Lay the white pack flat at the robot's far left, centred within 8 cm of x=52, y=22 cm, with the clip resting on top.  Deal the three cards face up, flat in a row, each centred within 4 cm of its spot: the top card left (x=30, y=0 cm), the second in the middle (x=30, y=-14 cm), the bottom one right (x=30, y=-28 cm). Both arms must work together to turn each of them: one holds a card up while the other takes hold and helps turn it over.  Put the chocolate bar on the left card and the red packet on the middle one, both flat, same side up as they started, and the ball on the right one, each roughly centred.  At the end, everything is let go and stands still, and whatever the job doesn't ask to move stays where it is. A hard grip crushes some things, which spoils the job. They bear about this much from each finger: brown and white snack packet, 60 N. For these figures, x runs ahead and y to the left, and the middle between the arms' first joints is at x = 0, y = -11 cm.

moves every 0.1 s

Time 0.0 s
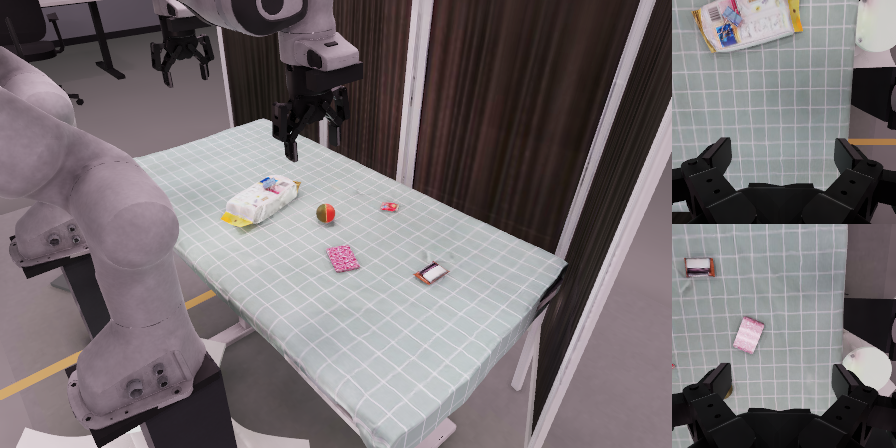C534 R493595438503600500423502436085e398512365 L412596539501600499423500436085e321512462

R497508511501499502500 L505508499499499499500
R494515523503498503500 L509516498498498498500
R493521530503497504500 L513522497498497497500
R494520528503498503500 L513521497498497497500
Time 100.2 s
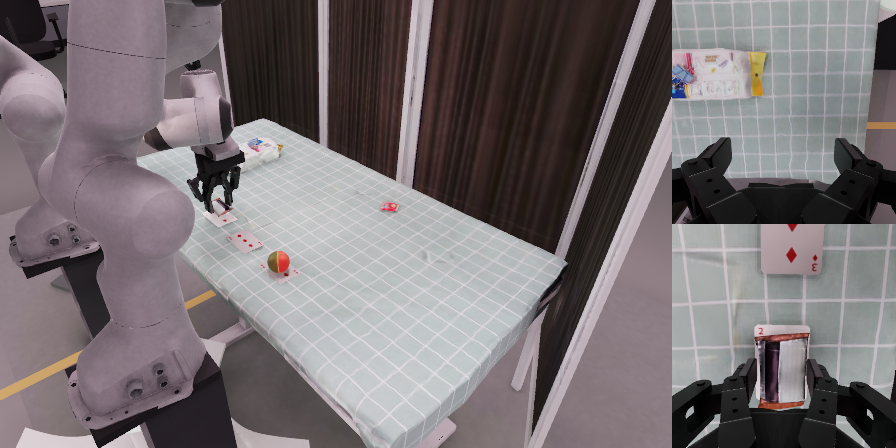C534 R428664503499600501424500435042e442516427 L395609567500600500423501436085e318510482

R497515503
R499510502
R500508502
R501506501
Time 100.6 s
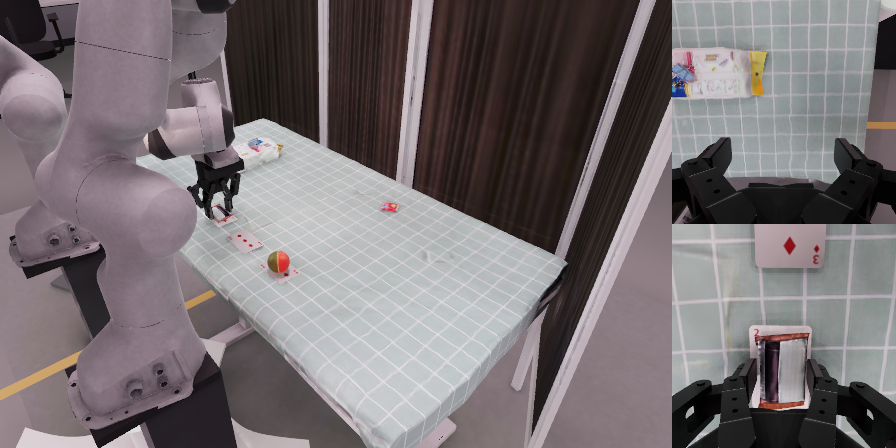C534 R427668503500600501424500435042e443519431 L395609567500600501424501436085e318510482

R500505501
R500502501500501500522
R500500501500501500522
R500500501500500500522
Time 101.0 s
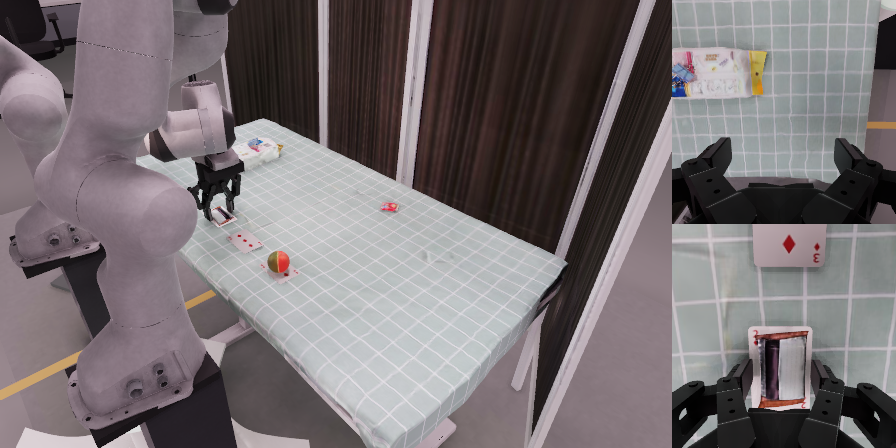C534 R428669503500600501423500436054e443519431 L395609567500600501424501436085e318510482

R500500501500500500514
R502485501500500500496
R504470501500499500493
R503474499
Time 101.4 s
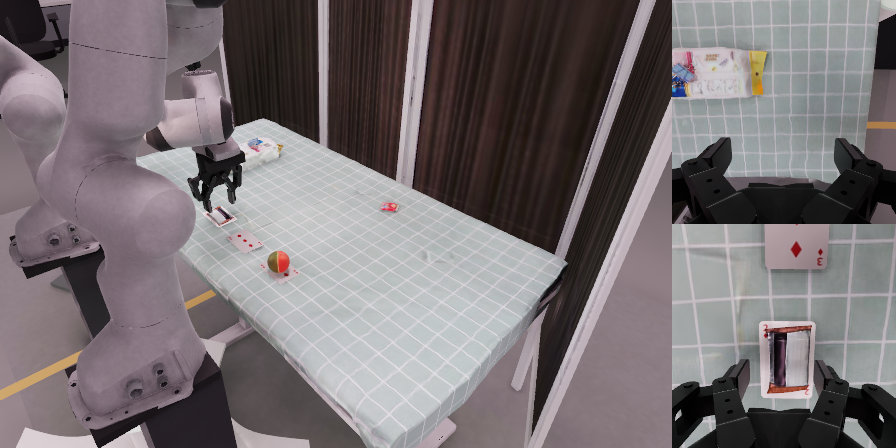C534 R429662504500600502424501435056e442516427 L395609567500600501424501436085e318510482

R512484497499497500500
R522490499499495501500
R530484502500496501500
R529487502500496500500
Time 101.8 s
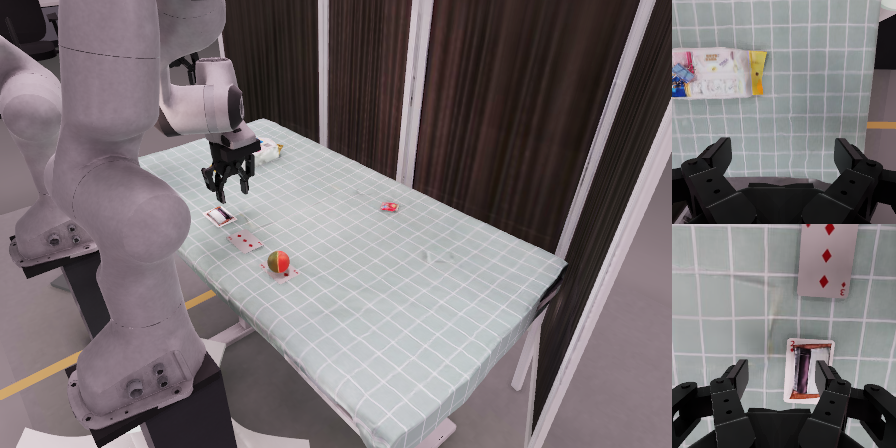C534 R439656505500600501428501431057e442513422 L395609567500600501424501436085e318510482

R526496500499495500500
R531499501500495500500
R534499503500495501500
R532500503500494501500
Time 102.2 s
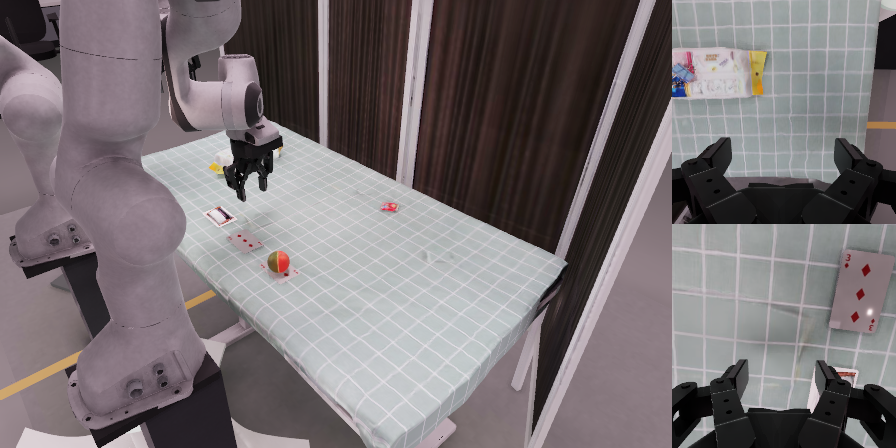C534 R452655505500600501433501426057e445514420 L395609567500600501424501436085e318510482

R531501502499495501500
R532501502500495500500
R533501502500495500500
R532501502500495500500
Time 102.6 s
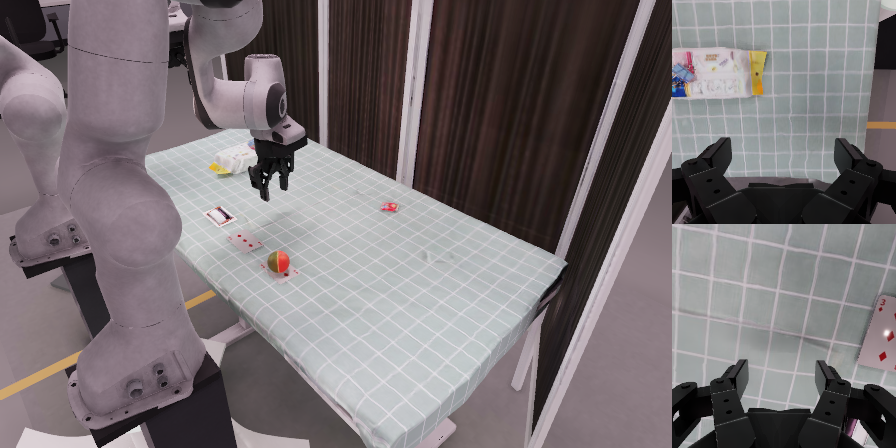C534 R466655506500600501439501421057e450515420 L395609567500600501424501436085e318510482

R532501503499495500500
R531500503499495500500
R532500503500495500500
R533501502500495501500
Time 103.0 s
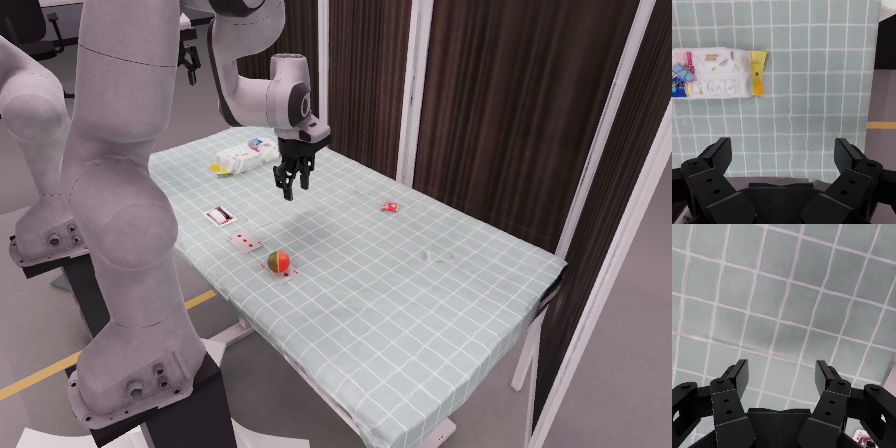C534 R480656506500600501445501416057e456517421 L395609567500600501424501436085e318510482

R532501502500495501500
R532500503500495500500
R532500503500495500500
R532501502499495500500
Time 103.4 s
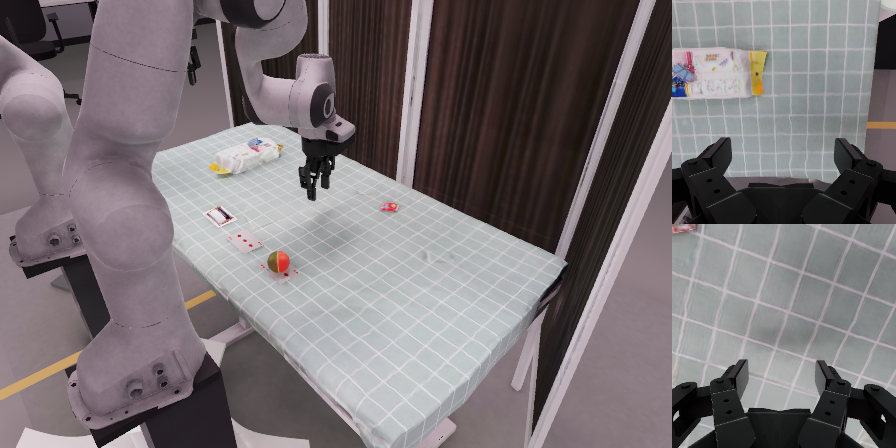C534 R493656507500600501451501413057e462520421 L395609567500600501424501436085e318510482

R533501503499495501500
R533500503500495500500
R533500503500495500500
R532501502500495500500
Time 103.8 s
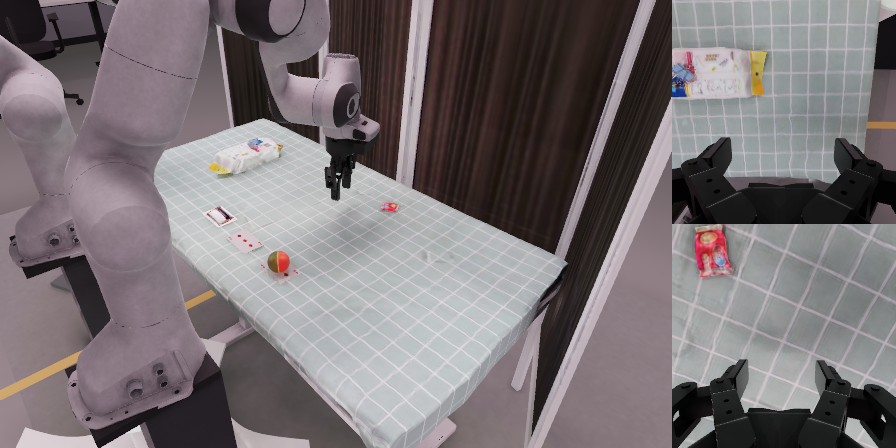C534 R508656508500600501458501409057e468524421 L395609567500600501424501436085e318510482

R532501503499495501500
R533500503500495501500
R533500503500495500500
R533500503500495500500
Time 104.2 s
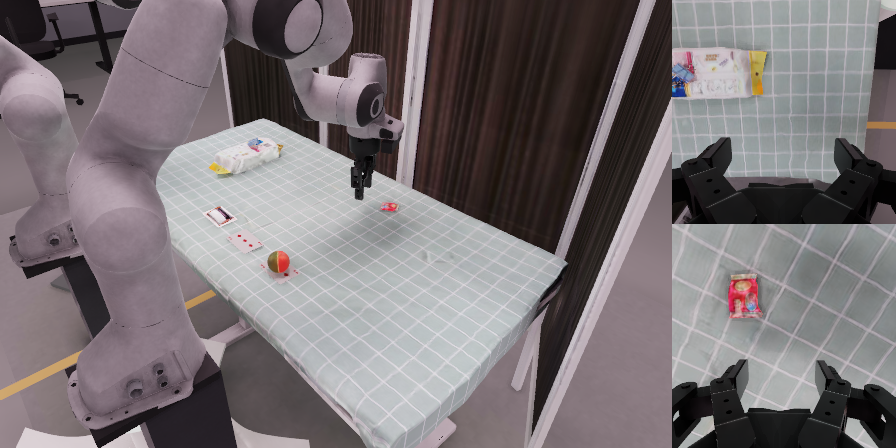C534 R522656509500600501465501406057e474529422 L395609567500600501424501436085e318510482

R531502502499495500500
R528502503500495501500
R519502502500497501500
R514503502500498500500
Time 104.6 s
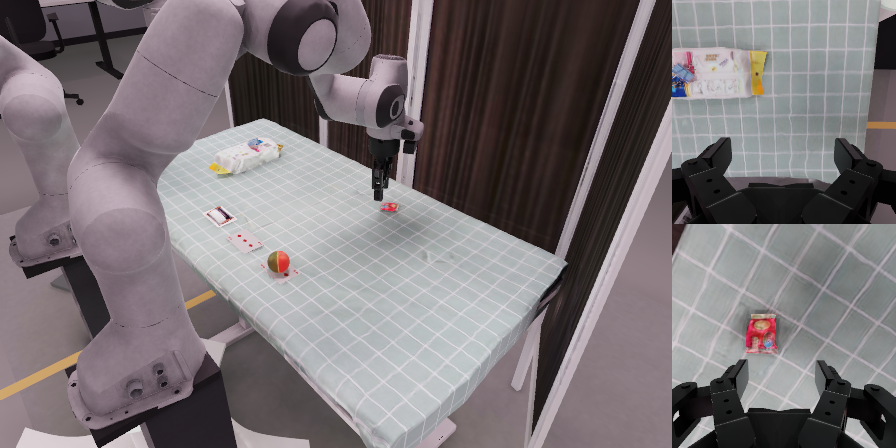C534 R532657509499600501470501405057e478534423 L395609567500600501424501436085e318510482

R512503502500498500500
R513504501500498500500
R511504500
R508502501499499500500
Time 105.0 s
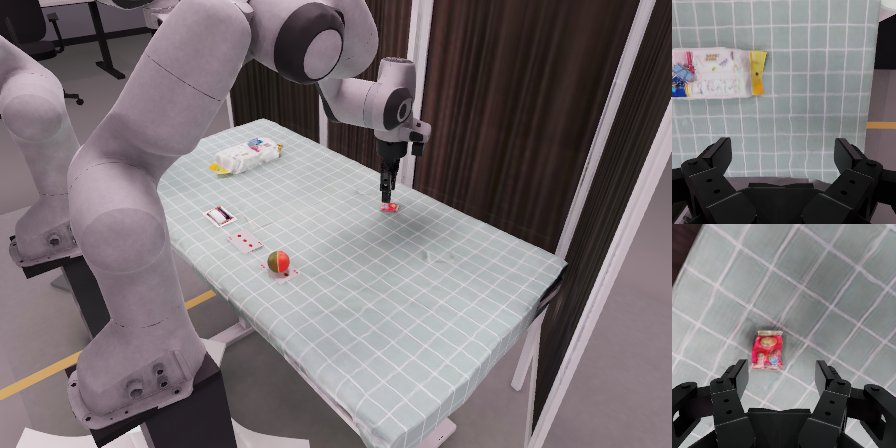C534 R537659509500600501472501404057e480536423 L395609567500600501424501436085e318510482

R503500501
R502503501
R502506500
R503508500
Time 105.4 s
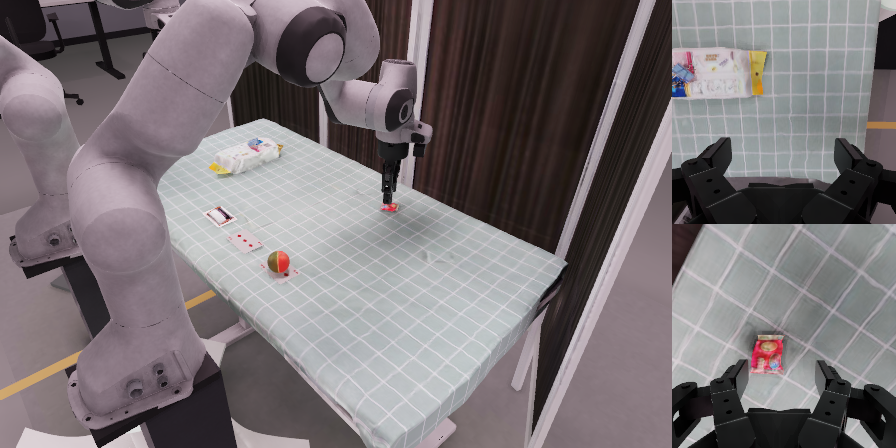C534 R538660509499600500473500404057e481538424 L395609567500600501424501436085e318510482

R503506501
R502503501
hold
hold
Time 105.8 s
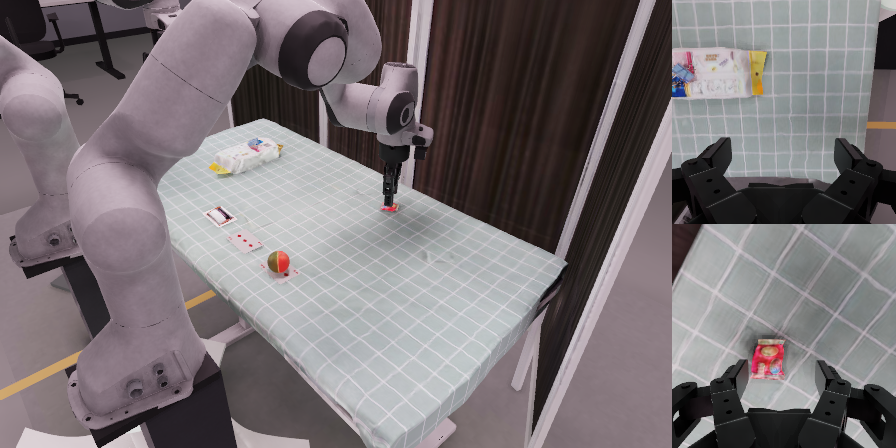C534 R538661510500600500473500404057e482539425 L395609567500600501424501436085e318510482

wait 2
R502507506500502501500
R503512510500504501500
R503513510500505500500
R501510505500503500500
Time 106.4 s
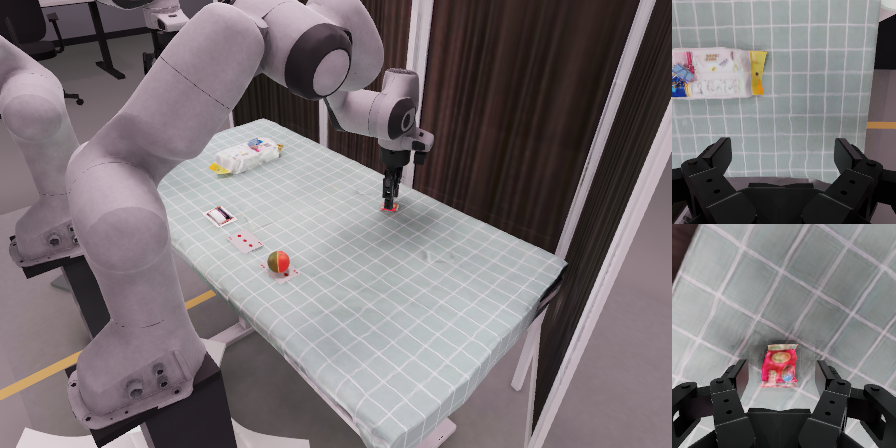C534 R539666513499600500468500405057e483543427 L395609567500600501424501436085e318510482

R501506502500502500500
R501507501
R501505502
R500505501
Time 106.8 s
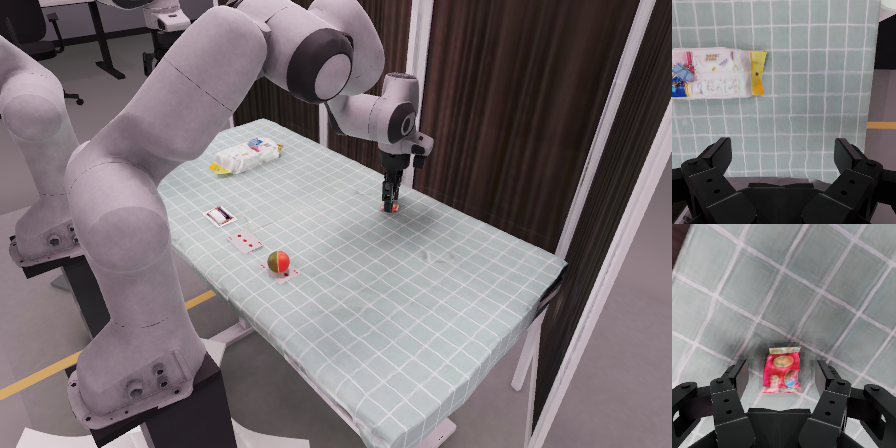C534 R539668513499600500467500406057e484545428 L395609567500600501424501436085e318510482

R501505500
R501506500
R500505501
R500503501
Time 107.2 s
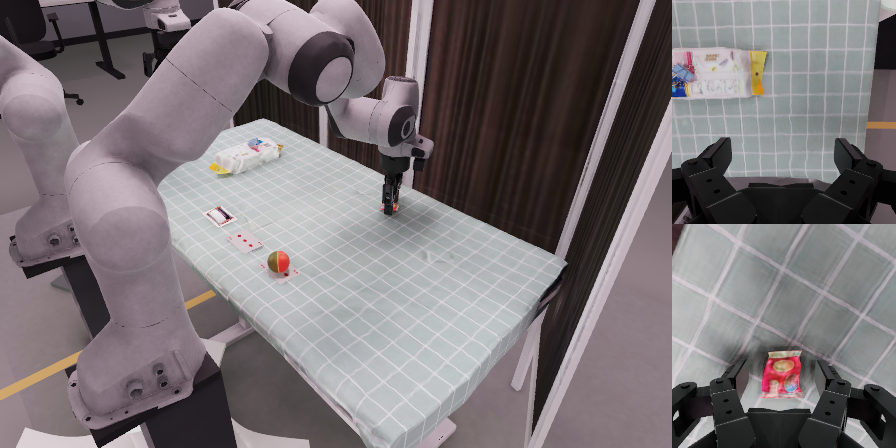C534 R539670513499600500467500406057e484546429 L395609567500600501424501436085e318510482

R500503500500501500460
R500502500500501500460
R499503499500500500460
R498504496499500500469
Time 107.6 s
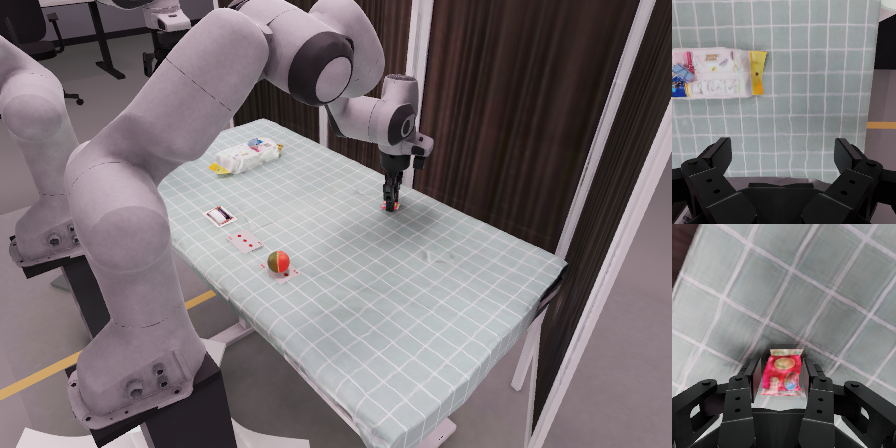C534 R540669515500600502467501406035e484546429 L395609567500600501424501436085e318510482

R497506494499500501478
R498506495499500501481
R498506495499500501482
R498506495499500501482
R498506495
R498506495
R498506495
R498506495
R498506495
R498506495
R498506495
R498506495
R498506495
R498506495
R498506495
R498506495
R496491494
R495476494499501501490
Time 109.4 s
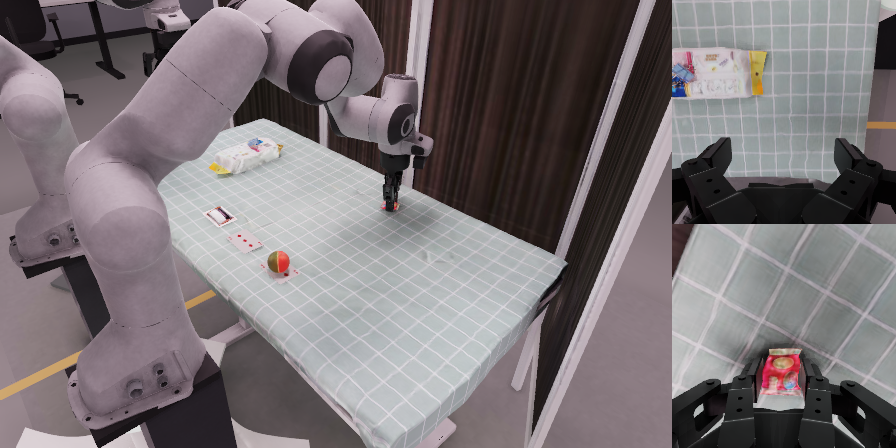C534 R539668514500600501467500406032e483544428 L395609567500600501424501436085e318510482

R486468491500503501490
R477470491500505500490
R468487486500505500490
R467494486501505500490
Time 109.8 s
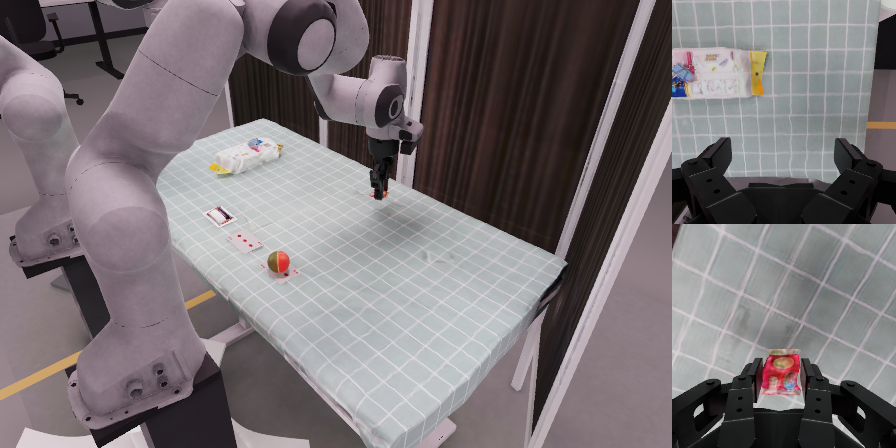C534 R530658510500600500461500408032e477533424 L395609567500600501424501436085e318510482

R467497485501505500490
R467498485500505500490
R466499486500506500490
R467500487500506500490
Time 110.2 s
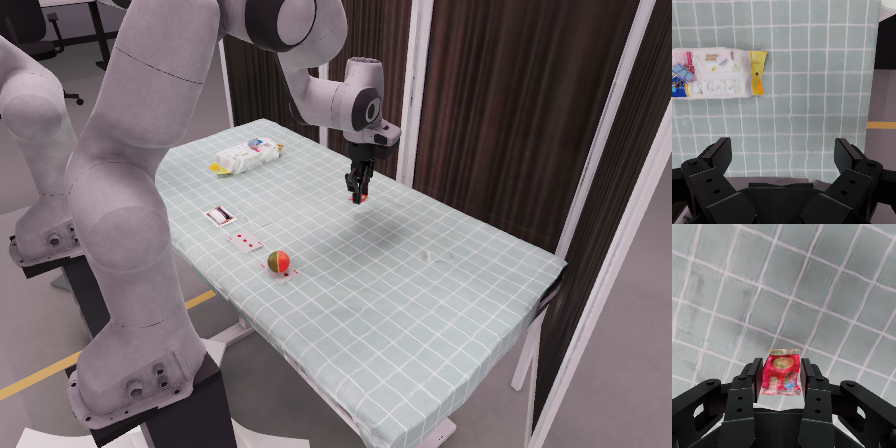C534 R516657504500600500453500412032e470526421 L395609567500600501424501436085e318510482

R467499486501505500490
R467499485501505500490
R466500485500505500490
R467500486500505500490
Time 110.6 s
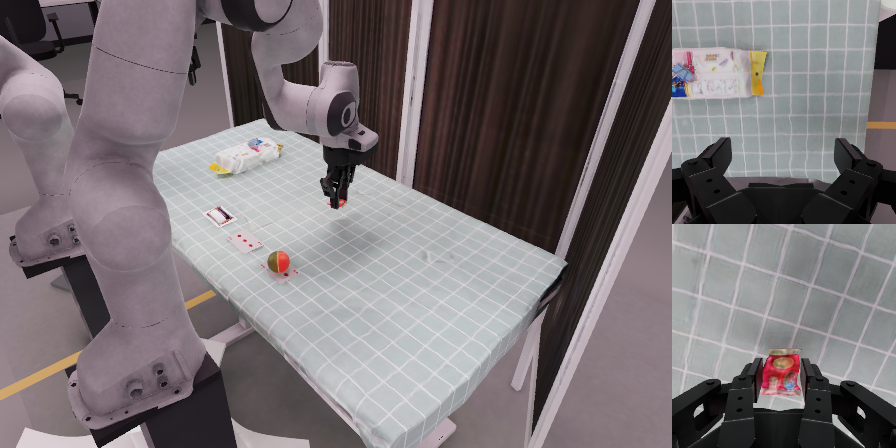C534 R503658499500600500447500415032e463520419 L395609567500600501424501436085e318510482

R467499487500505500490
R467499485501505500490
R467500485500505500490
R466500486500506500490
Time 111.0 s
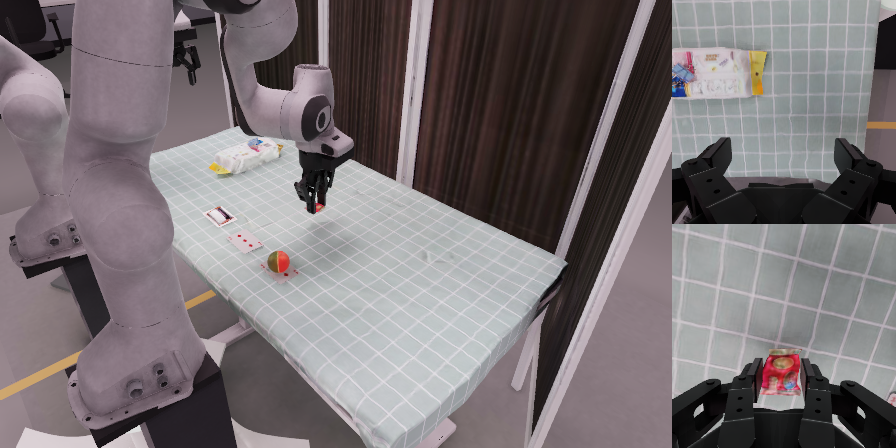C534 R489658493500600500441500419032e455515416 L395609567500600501424501436085e318510482

R467499486500506500490
R467499485501505500490
R468500484501505500490
R468500485500505500490
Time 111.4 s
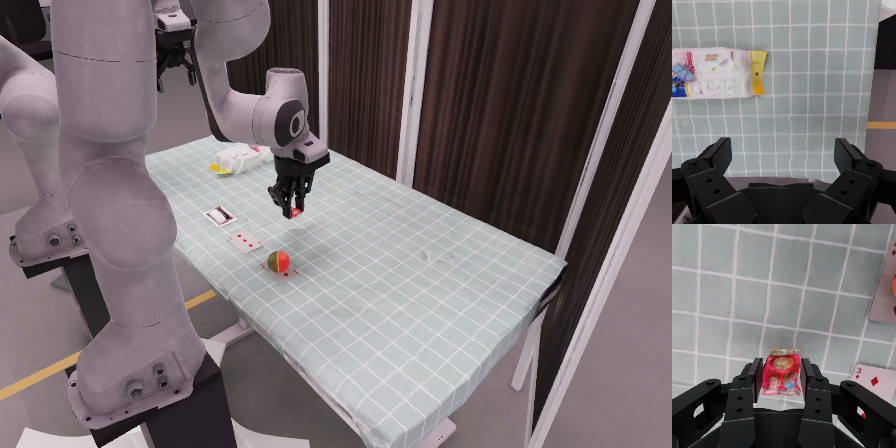C534 R475658488500600501435500424032e448512414 L395609567500600501424501436085e318510482

R467499486500505500490
R467499486500505500490
R467500485500505500490
R468501485500506500490
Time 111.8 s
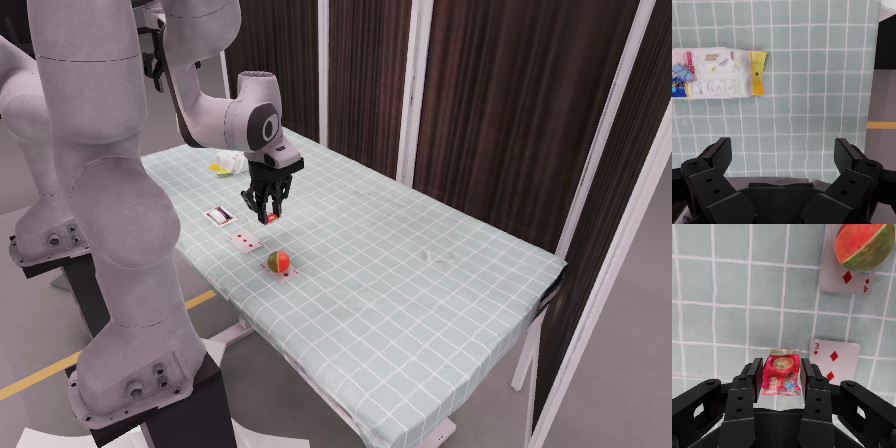C534 R461658482499600501430500429032e440509411 L395609567500600501424501436085e318510482

R468504487501506500490
R468507486501505500490
R475513488500504500490
R482516491500504500490
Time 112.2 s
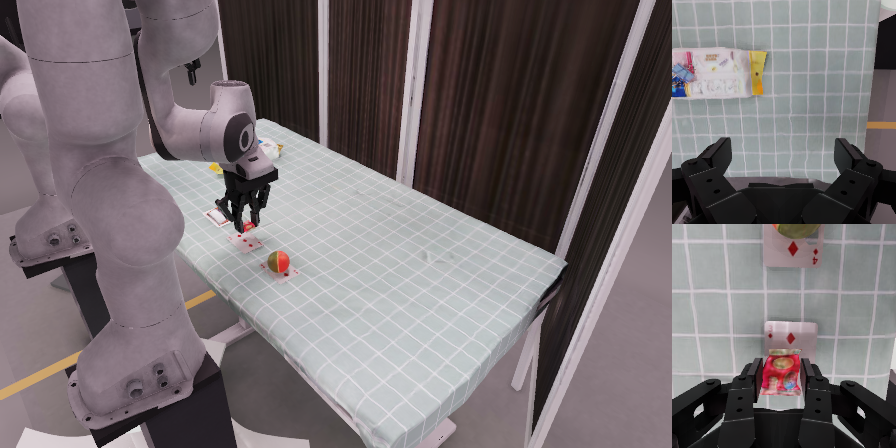C534 R449662478500600501425500434032e437508411 L395609567500600501424501436085e318510482

R492517496500503500490
R497517497
R500511499
R500508500
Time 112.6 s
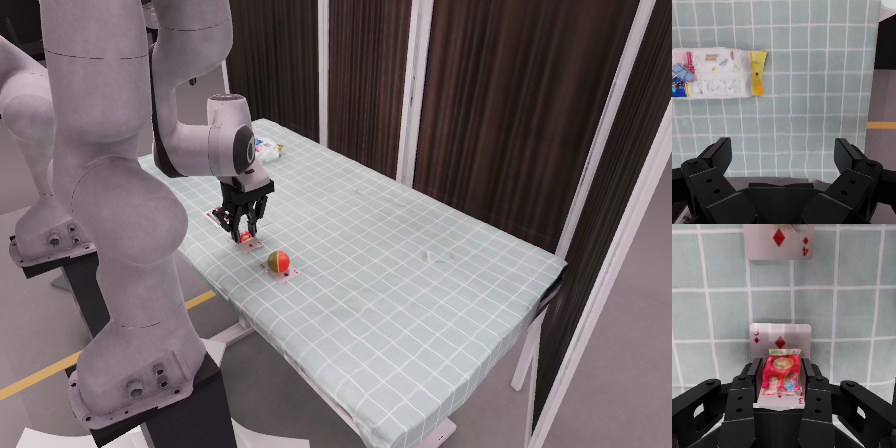C534 R448667477499600501424500435032e442511416 L395609567500600501424501436085e318510482

R500506500
R500506500
R500503500500501500522
R500501500500501500522
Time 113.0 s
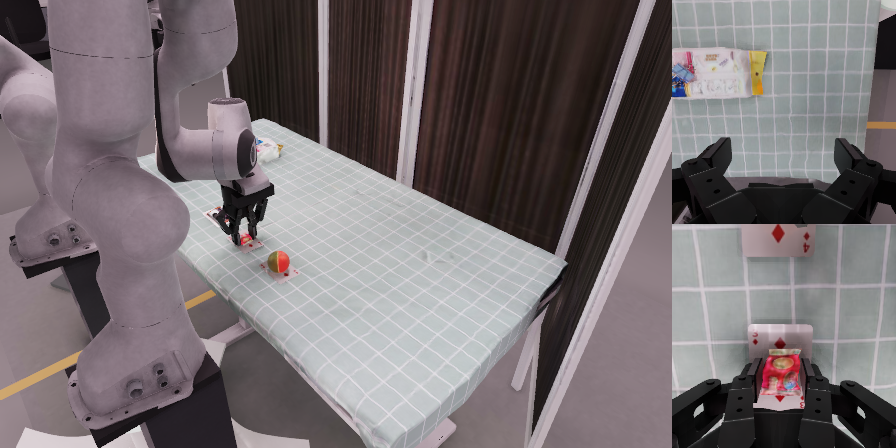C534 R448669477499600501423500436036e443512418 L395609567500600501424501436085e318510482

R500499499500501499522
R500499499500500499514
R500485499500500500506
R501472498
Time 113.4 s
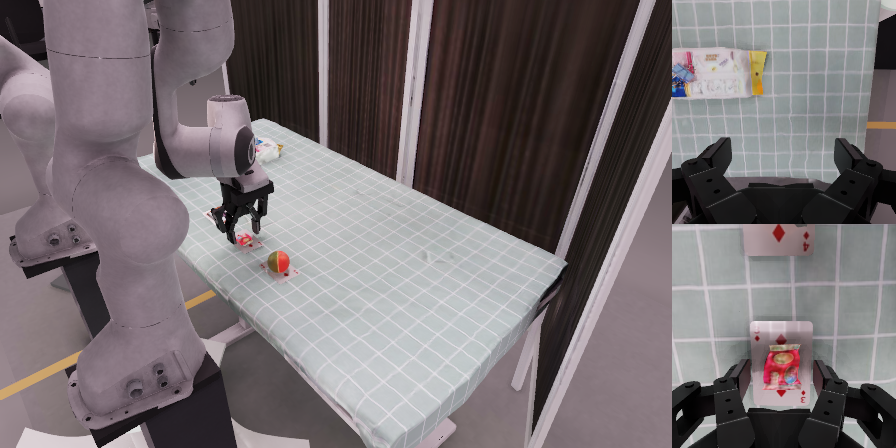C534 R448666477499600502423501436054e440511415 L395609567500600501424501436085e318510482

R501459497499500500531
R498458497499500500531
R498459498500500500528
R502460498500500500519
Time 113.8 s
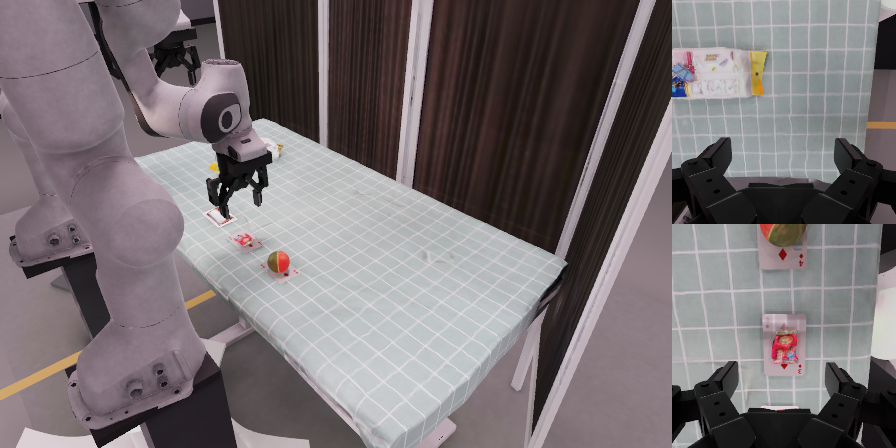C534 R448648477500600501423501436078e422505399 L395609567500600501424501436085e318510482

R502461497500500500511
R502459498
R502459498
R502460498
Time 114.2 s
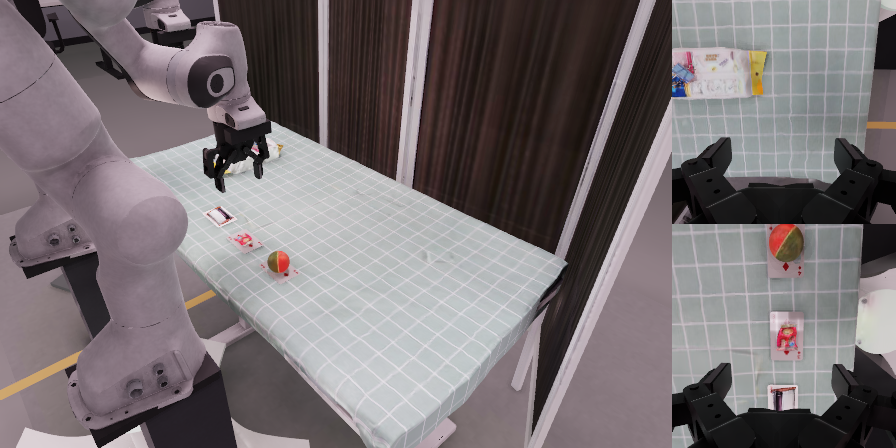C534 R450631477501600502423502436085e409506385 L395609567500600501424501436085e318510482

R502460498
R502460497
R502463497
R502467498
